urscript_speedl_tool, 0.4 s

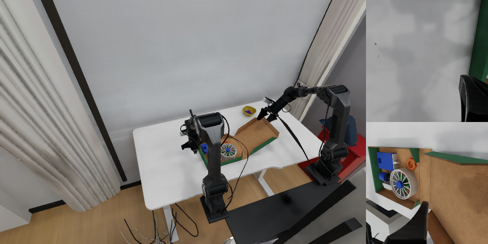R 498 805 864, -58 80 -17, 75 60 26, 85. L 63 864 665, 10 99 1, 95 -10 30, 0. Camera 961, 0 69 73, 100 1 0

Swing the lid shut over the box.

speedl(in_tool([0.008, -0.199, 0.013, 0.00, 0.00, 0.00]), a=5) # right
rq_move(38) # right
speedl(in_tool([0.000, 0.000, 0.000, 0.00, 0.00, 0.00]), a=5) # left
rq_move(255) # left
